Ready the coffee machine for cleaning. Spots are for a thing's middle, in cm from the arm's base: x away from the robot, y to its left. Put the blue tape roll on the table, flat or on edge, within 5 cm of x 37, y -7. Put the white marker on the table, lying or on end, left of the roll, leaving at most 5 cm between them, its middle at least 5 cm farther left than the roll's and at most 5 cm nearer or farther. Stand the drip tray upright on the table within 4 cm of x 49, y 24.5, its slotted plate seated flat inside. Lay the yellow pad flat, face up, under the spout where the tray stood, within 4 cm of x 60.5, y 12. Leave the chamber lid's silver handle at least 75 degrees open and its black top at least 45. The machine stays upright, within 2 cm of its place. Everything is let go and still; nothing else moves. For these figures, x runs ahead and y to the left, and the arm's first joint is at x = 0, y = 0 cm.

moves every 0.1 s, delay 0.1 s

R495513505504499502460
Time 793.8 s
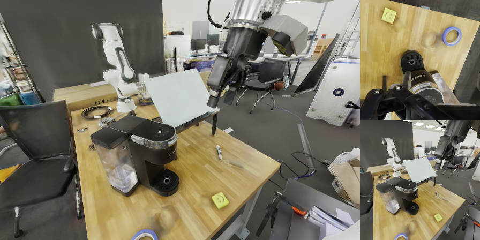C530 R520539332474596488437474427087e634473267

R490527511507498503460
R489528511508497503460
R488535513510496504460
R486538516512495504460
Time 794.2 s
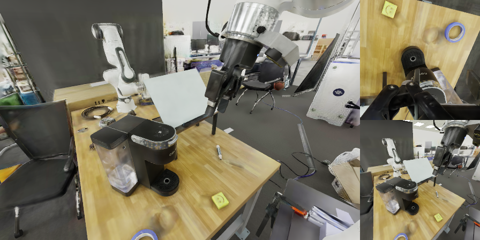C530 R518545334471595492438475426060e633472267

R485542518514495505460
R489533514511496504460
R489534514511495504465
R487534516512495504475
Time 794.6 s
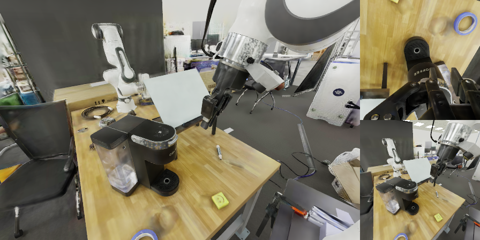C530 R514556338467594500441480422020e631471269

R484539518514494505485
R487533514511495504495
R486535514512495503500
R484535516512495504500
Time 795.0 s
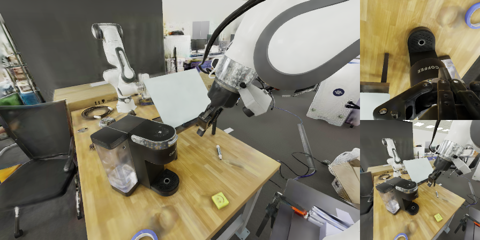C530 R510566342462592509444485418000e626470272

R481539518514495505500
R485532514511495504500
R484532514510495503500
R483528513510495503500
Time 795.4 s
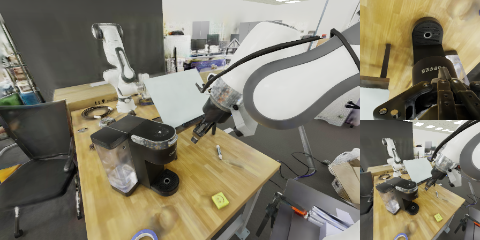C530 R506576346458589517447492416000e619468277

R483526513510496503500
R485524512509496503500
R488519509507497502500
R489515508505497502500
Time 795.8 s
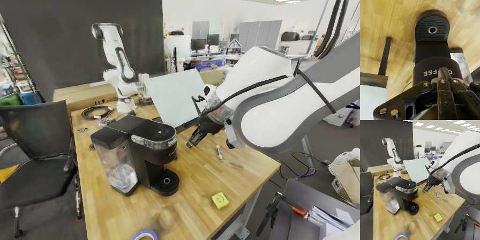C530 R502583349455586523449497414000e610467283

R490511508504498501500
R490508508503498501500
R490506508503498501500
R489505508503498502500
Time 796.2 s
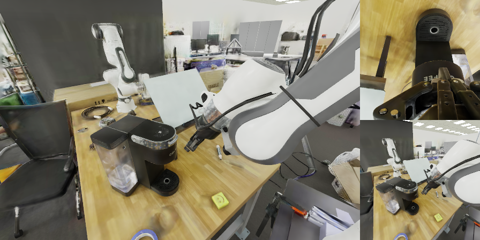C530 R500588350454585525450499413000e604467287

R489505509503498502500
R490505509
R491503509
R493501508
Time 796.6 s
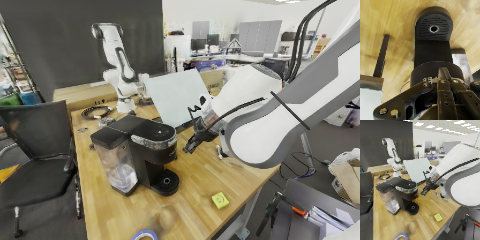C530 R499590350453585525451499413000e602468289

R494499508
R495498507
R495497506
R496497506
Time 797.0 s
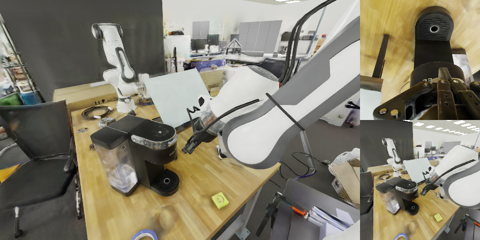C530 R498590351453585525452499413000e600468290

R496498505
R498499504
R499500502
hold
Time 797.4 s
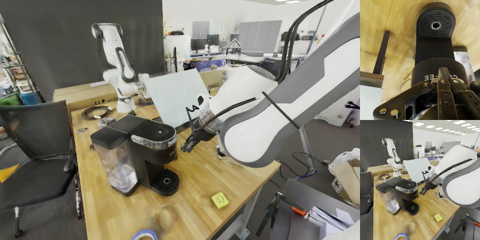C530 R497590352452584526452500412000e600468291

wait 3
R498498500
R495497501
R494497502
R492497502
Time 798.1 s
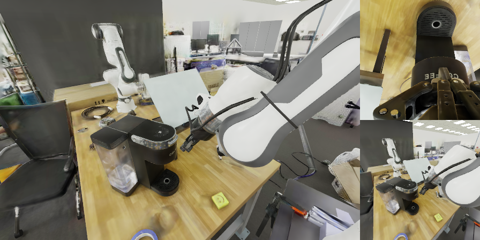C530 R496589352452584526452500412000e599468291

R492497503
R493498503
R494499503
R494501502
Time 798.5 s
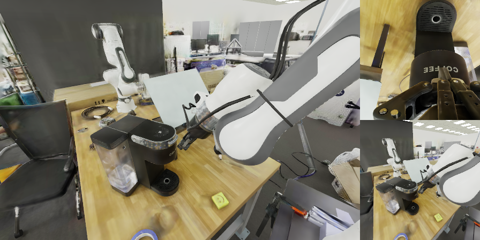C530 R494588353451583527453501412000e598468291

R494502502
R494502502498501498500
R494503502498501498500
R494503502497502498500
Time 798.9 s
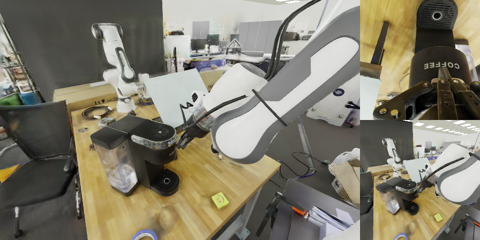C530 R492588354451583528453501412000e597468291

R494503501497502498500
R493502502497502498500
R491501503
R500500500500500500500
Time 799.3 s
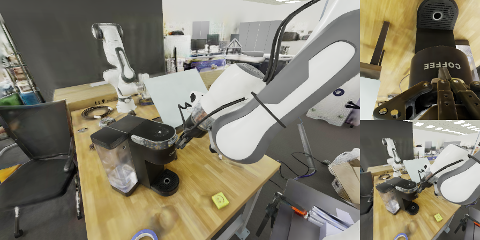C530 R492588355452583527453501412000e596469292

hold
hold
hold
R500495500
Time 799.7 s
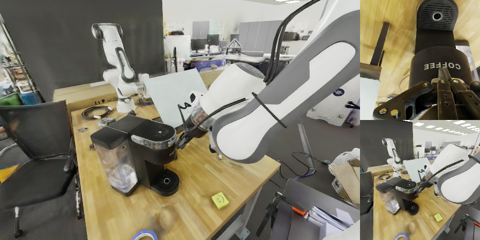C530 R492588355452583527453501412000e596469292

R500491500
R499485500
R499479500
R498472501
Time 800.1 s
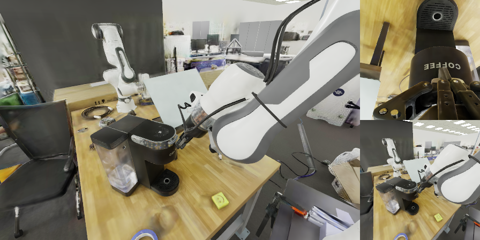C530 R492588355452583527453501412000e596469292

R497466501
R495462502
R494460503
R496464502
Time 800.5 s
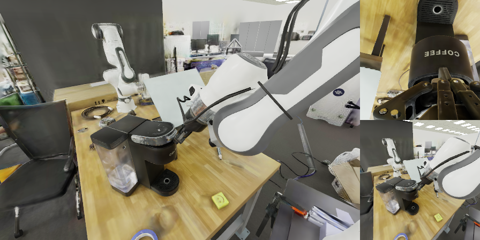C530 R490581356450582528454502411000e599468290

R498470501498502498500
R500474500498502497500
R501477500498502497500
R502479500499502497500
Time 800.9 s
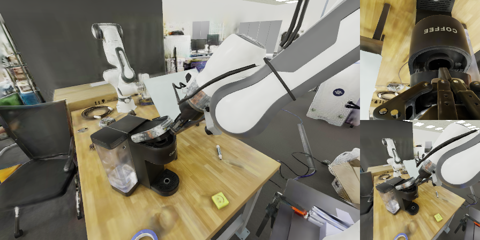C530 R487573357450582527454501411000e603467287

R504480499499502497500
R506486498499502497500
R507491498499502497500
R508496498499502497500
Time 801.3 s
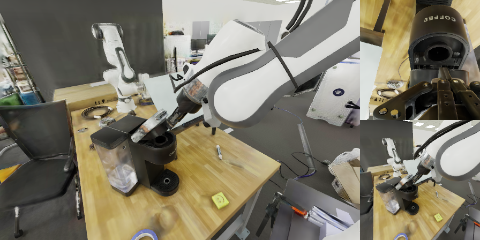C530 R485568357449582527454501411000e604467286

R509498498499502497500
R509499498499502497500
R508499498499502497500
R507498498499502498500
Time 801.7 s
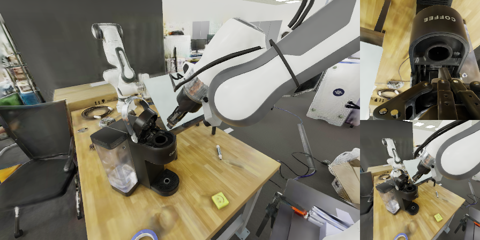C530 R486567357450582527454502411000e605467285

R505498498
R503498498
R502500499
hold
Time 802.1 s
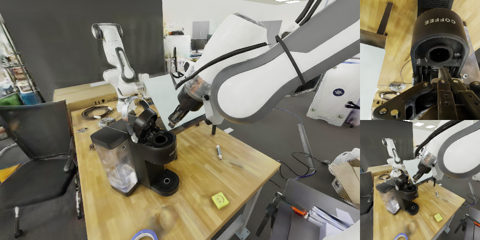C530 R487566357452583527453502412000e606467284

R501502499
R501502499
R501502499
hold
hold
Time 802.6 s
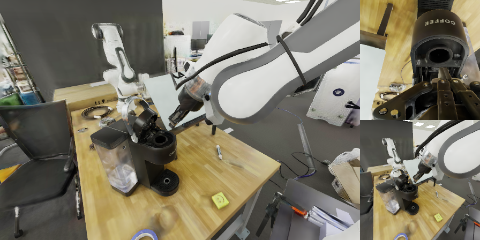C530 R488567357452584527453502412000e606467284

hold
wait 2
R510500494
R522500488
R530506478499499499540
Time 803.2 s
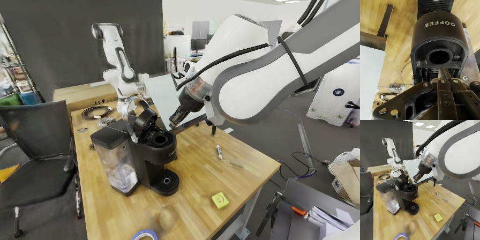C530 R489567356453584527453502412000e607467283

R535510470498498497540
R534512467497498496540
R527519463496497494533
R519524461496497493523
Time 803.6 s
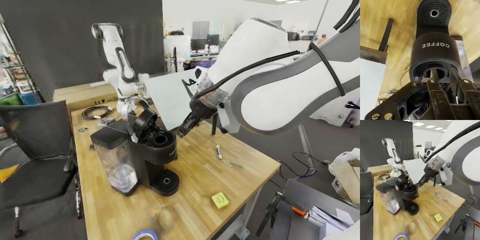C530 R497571350455586526454502411026e613467279

R513528459496497493514
R507523467496498495500
R505524469496498494500
R503526469496498494500
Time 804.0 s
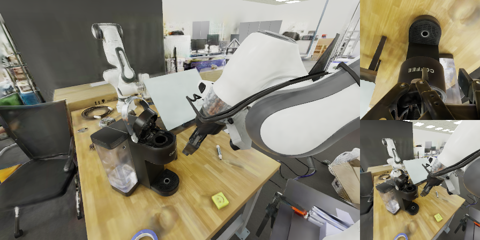C530 R502579339460589522456503410045e615468276

R501530465496498493500
R499525471496498494500
R495529472496498493500
R491532472496497493500
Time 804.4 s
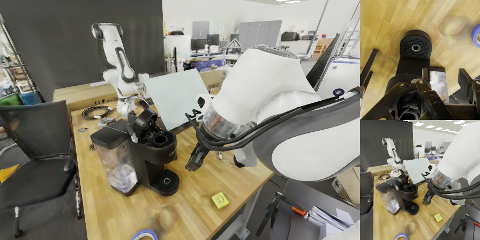C530 R503586330465592519458503409045e614468275

R488537469495497492500
R488530476496498493500
R479530481496498494500
R470530485496498494500
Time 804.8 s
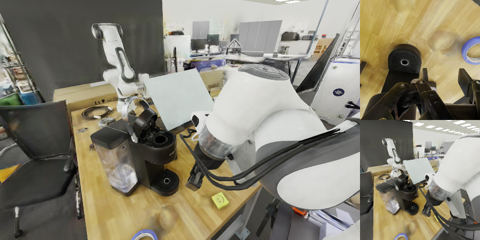C530 R503595322471595515461503408045e608467278

R463533485495498493500
R466528489495499494500
R461529491494499493500
R458530494494499493500
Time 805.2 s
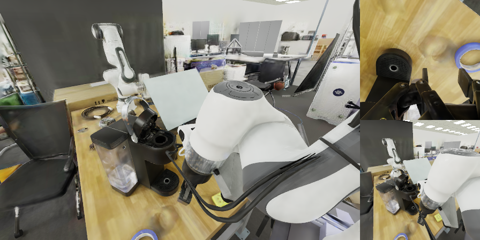C530 R497602317476596513464504407045e598468283

R452531494494498492500
R459527495495499493500
R457529495495499493500
R455530494495498492500
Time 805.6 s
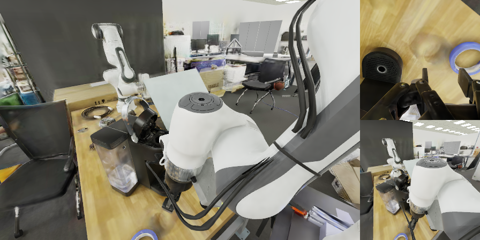C530 R488608315482598510466503406045e586471292

R452532492495498491500
R458527492495498493500
R458529492495498493500
R461529494496498493500
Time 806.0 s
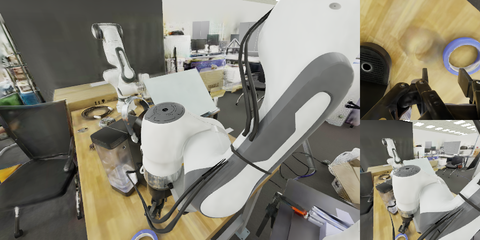C530 R478615313488599506468502405045e575476300

R463528495497499493500
R465527496497499493500
R472523498498499495500
R476520499498499495500
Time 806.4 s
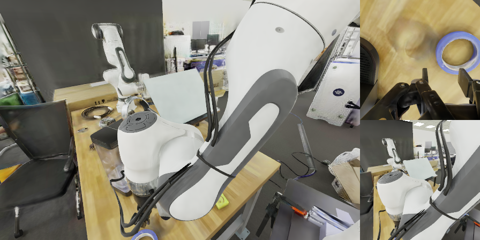C530 R470620310493600503470500405045e567482305

R480518500499499496500
R482516500499499496500
R483515499499499496500
R485514499499499496500
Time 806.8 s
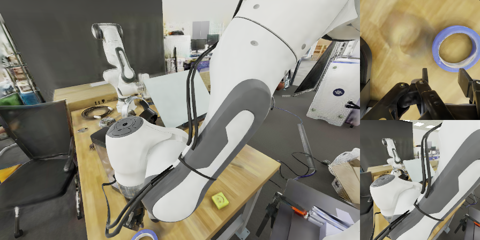C530 R466623310495600501470500405045e562486307

R485514499499499496500
R486514500500499496500
R487513500500499497500
R490512500500499497500
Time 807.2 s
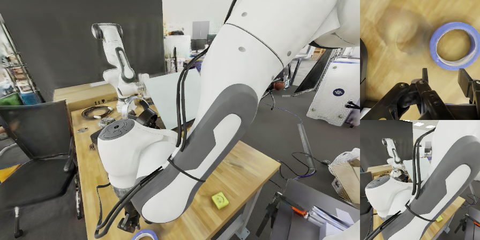C530 R463625309497600500470499405045e559489308

R493511501
R495509501
R495508501
R496508501
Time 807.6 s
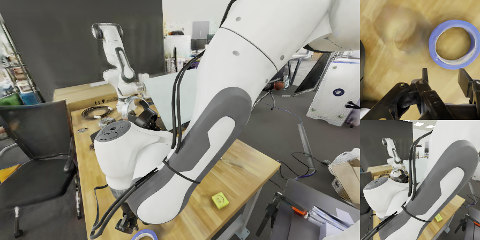C530 R462626309498600500470499405045e558490308

R496507501
R497506500
R498503501
hold
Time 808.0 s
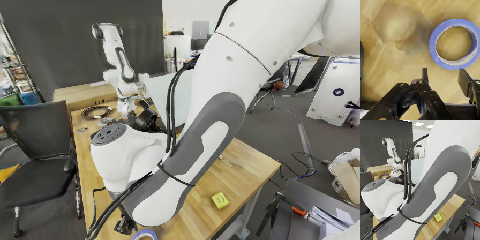C530 R461628309500600500470500405045e556492308

hold
R501498500
R501498500
R502499500
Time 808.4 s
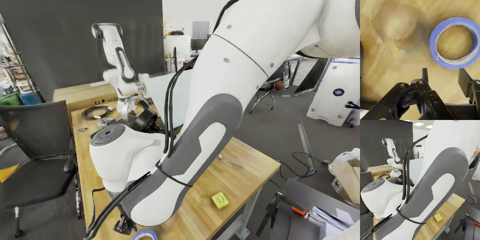C530 R460628309500600500470500405045e556492308

R502499500
R502499500
R502499500
R502499500
R502499500
R502499500
R502499500
R502499500
R502499500
R502499500
R502499500
R502498500
R501498500
hold
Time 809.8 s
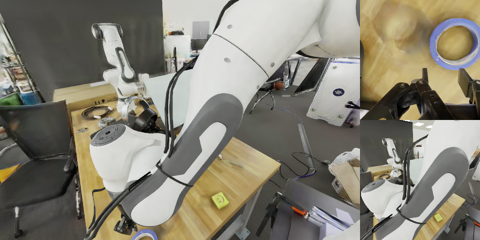C530 R461628309500600500471500404045e556492308

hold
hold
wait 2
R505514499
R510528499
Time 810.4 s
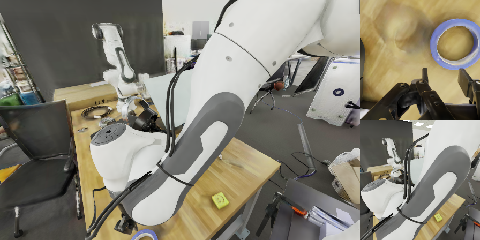C530 R461627310500600501471501404045e556492308

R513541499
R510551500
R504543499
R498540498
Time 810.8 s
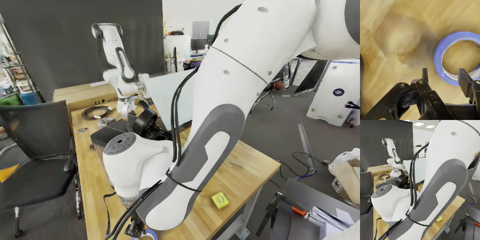C530 R467636310502600500472500404045e555494309

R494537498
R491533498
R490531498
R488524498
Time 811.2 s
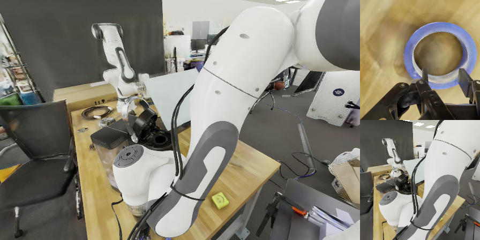C530 R469645310502600499472500404045e552498310

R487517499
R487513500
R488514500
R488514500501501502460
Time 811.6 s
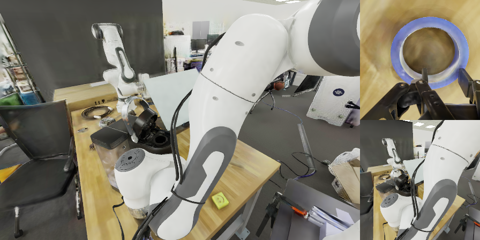C530 R469646310502600499472500404045e550499310

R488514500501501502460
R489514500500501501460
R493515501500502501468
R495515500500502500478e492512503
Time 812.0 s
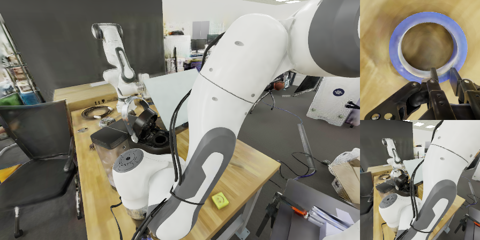C530 R467646309500600500473500404017e550499310

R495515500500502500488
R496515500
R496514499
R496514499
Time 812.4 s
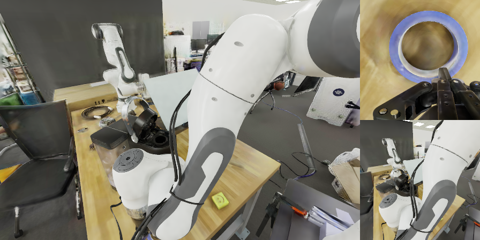C530 R467646310500600500472500404000e550499310

R496514499
R496514499
R496514499
R496514499
R496514499
R496510499
R496506499
R496498499
R496490500
R496480500
R497471499
R499468499
R502469498
R504478497
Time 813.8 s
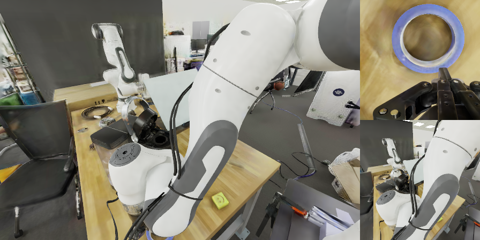C530 R465640310499600501472500404000e552497310

R506486496
R508493496
R508496496
R507496496
